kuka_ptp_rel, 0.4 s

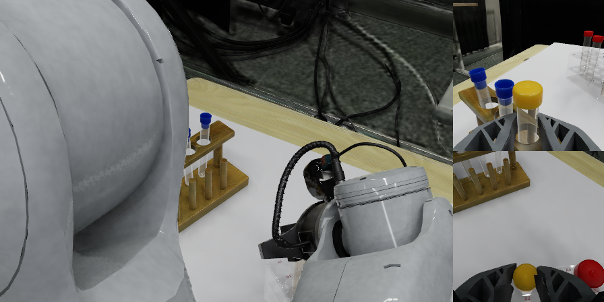R joints -111 -58 94 -111 -3 35 48, 354 -210 114, 45 46 -76, 71 -70 0, 20. L joints 90 -69 -70 -76 -9 -11 -44, 413 22 101, 47 -84 -26, -87 -48 -1, 14. Camera -148 -386 752, 63 36 -69, 49 -87 0

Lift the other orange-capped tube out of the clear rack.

R: PTP_REL {A1 -0.43, A2 2.41, A3 3.47, A4 -7.25, A5 1.66, A6 6.99, A7 2.98}
R: GRIP(13.5)
L: PTP_REL {A1 1.04, A2 1.24, A3 -0.81, A4 -1.25, A5 -0.83, A6 -0.16, A7 -0.94}
L: GRIP(29.5)
